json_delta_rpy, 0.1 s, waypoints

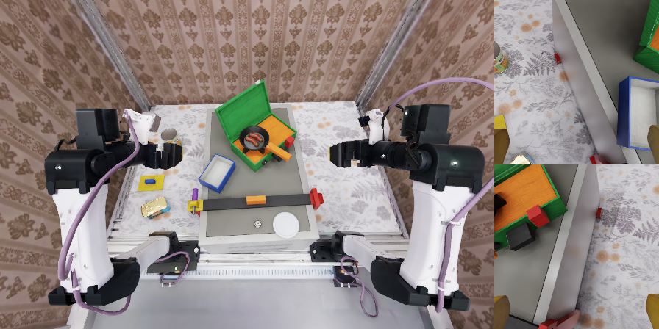R 212 -254 364, 60 37 -71, 30 -93 -23, 93. L 225 251 363, 63 -32 -71, -31 -94 15, 93. Camera -108 3 845, 50 3 -87, 0 -100 -3

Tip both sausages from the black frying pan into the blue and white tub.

{"right": {"position": {"x": -20.1, "y": 29.9, "z": 5.0}, "rotation": {"roll": 5.4, "pitch": -4.6, "yaw": 6.5}}, "left": {"position": {"x": 0.1, "y": -30.0, "z": 20.0}, "rotation": {"roll": -4.9, "pitch": -7.1, "yaw": -4.3}}}
